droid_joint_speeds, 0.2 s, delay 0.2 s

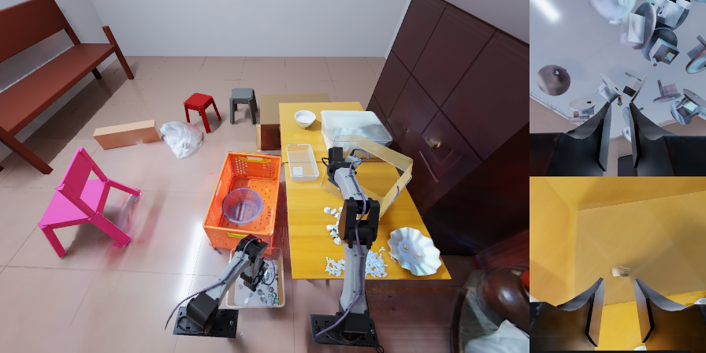R joints -1 141 124 -42 31 37, 570 -306 552, 43 -52 -74, -73 -68 5, 36. L joints -28 200 88 30 0 5, 209 123 32, 13 -7 -99, -53 -85 -1, 21. Camera -54 16 1371, 62 4 -78, 5 -100 -1

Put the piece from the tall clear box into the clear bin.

[-0.01, 0.02, -0.05, 0.07, 0.00, -0.01, 0.58, 0.00, 0.00, 0.00, 0.00, 0.00, 0.01, 0.75]
